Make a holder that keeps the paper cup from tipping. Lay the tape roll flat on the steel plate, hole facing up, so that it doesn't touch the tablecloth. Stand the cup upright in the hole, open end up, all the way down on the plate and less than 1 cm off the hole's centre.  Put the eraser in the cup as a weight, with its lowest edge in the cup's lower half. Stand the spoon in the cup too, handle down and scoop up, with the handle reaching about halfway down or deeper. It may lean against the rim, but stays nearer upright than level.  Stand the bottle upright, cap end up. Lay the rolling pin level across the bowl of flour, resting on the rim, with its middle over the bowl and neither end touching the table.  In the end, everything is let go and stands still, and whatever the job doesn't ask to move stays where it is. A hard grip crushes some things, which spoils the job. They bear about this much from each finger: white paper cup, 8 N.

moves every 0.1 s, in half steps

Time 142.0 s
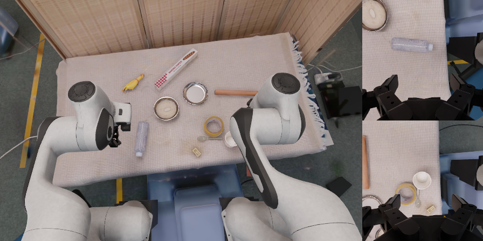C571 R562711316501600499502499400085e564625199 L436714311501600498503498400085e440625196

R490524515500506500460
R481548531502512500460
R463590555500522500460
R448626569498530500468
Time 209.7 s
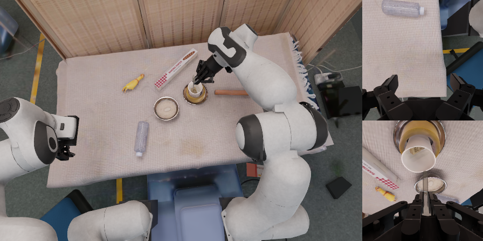C571 R513744382441577477534498406008e559640290 L397706299501600501503501400085e442629188

R493482507501496506493
R493482507501496506493
R493482507501496506493
R493482507501496506493
R493482507501496506493
R493484507501496506493
R495490505501496504493
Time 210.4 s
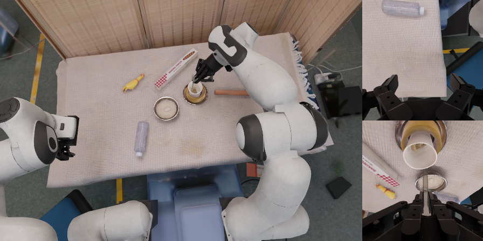C571 R512741382440576476536499407008e559640290 L397706299501600501503501400085e442629188

R497498504
hold
R498504500
hold
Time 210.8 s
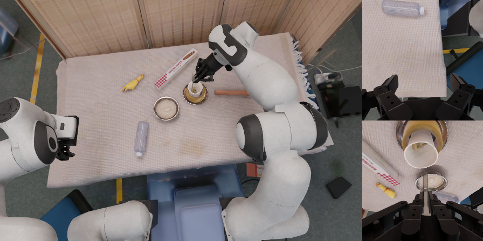C571 R512741383439576476536500407008e559640290 L397706299501600501503501400085e442629188

hold
hold
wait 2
R497518508
R494536513
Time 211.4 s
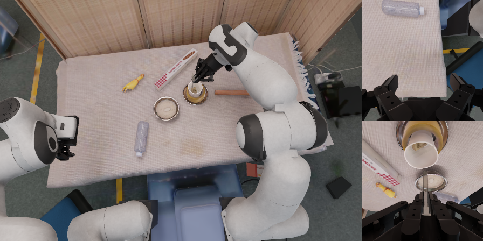C571 R512742383439576476537500407008e559641291 L397706299501600501503501400085e442629188

R491554517
R491566519
R493574519
R495574519
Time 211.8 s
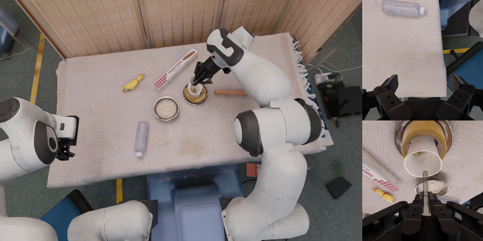C571 R511751384439575474538499407008e559646295 L397706299501600502503501400085e442629188

R497570516
R497564516
R498550514
R498538512
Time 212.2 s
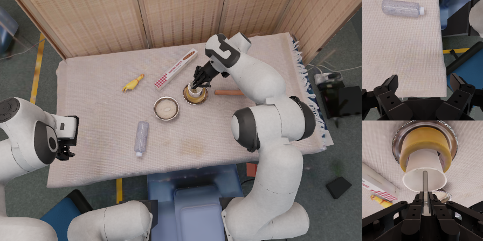C571 R510760384439575474538498407008e559650299 L397706299501600502503501400085e442629188

R499522506
R500510500
hold
hold
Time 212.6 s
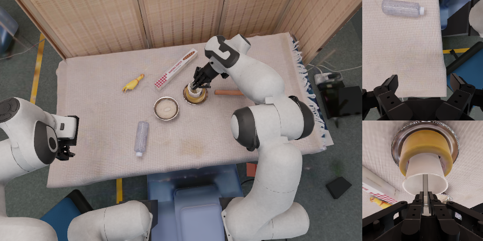C571 R510762384439574474538498407008e559651299 L397706299501600502503501400085e442629188

hold
hold
hold
R501500494
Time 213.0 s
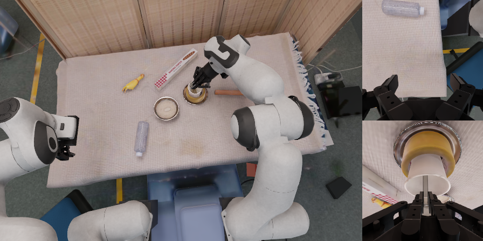C571 R510762385439575475537500407008e558651299 L397706299501600502503501400085e442629188

R501498494
R501494494
R501494496
R500494498
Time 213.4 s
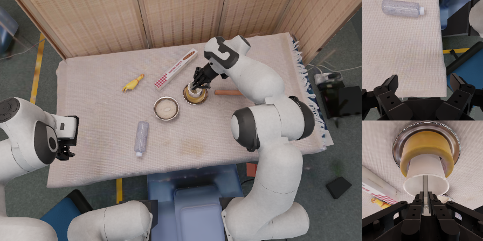C571 R510762384439575476537500407008e558650299 L397706299501600502503501400085e442629188

R500496498
hold
hold
R500498498500500500514
R500498498500500500510
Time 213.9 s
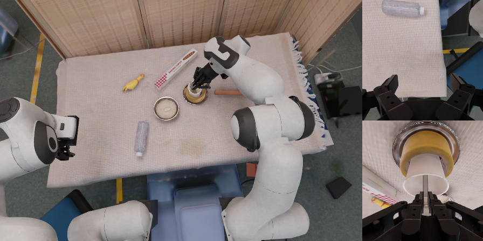C571 R510762384439575476537500407012e558650299 L397706299501600502503501400085e442629188

R500498500500500500509
hold
hold
hold
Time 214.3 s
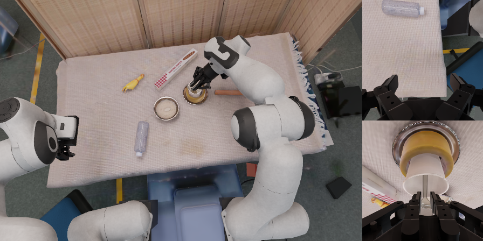C571 R510762384439575476536500407017e559650298 L397706299501600502503501400085e442629188

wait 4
R512486504
R523472508
R541452513
R552434516
R572424518499502496500
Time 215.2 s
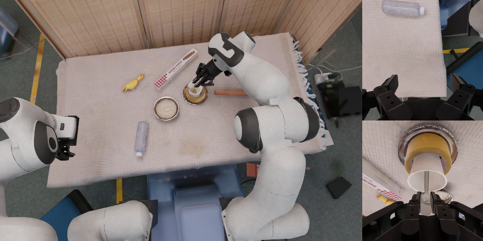C571 R514756387438575478535502406017e560648297 L397706299501600502503501400085e442629188

R588422518497502491500
R618460509502512472535
R642500500505524454535
R658538487508534438532
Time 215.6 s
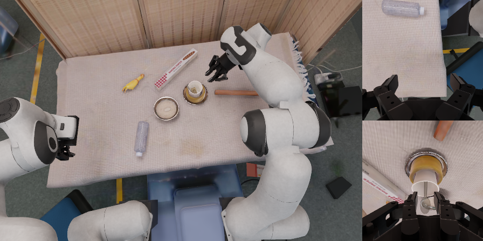C571 R533750391446583487528503404033e563643292 L397706299501600502503501400085e442629188

R664560476509538429523
R657566468506540426515
R649564467503538428506
R630562472502534438500
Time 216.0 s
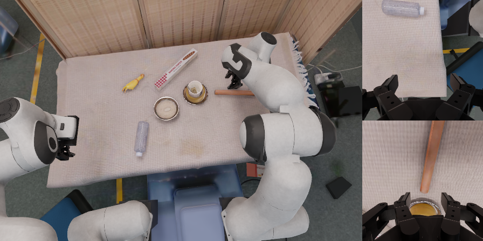C571 R555759388474596497512500401052e561638288 L397706299501600502503501400085e442629188

R615562480501532443500
R585562487501524458500
R562562494499518467500
R536548502499512480500
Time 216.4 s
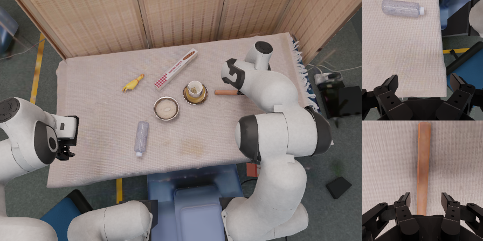C571 R569767385495600500500500400052e559638288 L397706299501600502503501400085e442629188

R521532507498508486500
R513516510500506490500
R510508512500504490500
R508504513499504492500
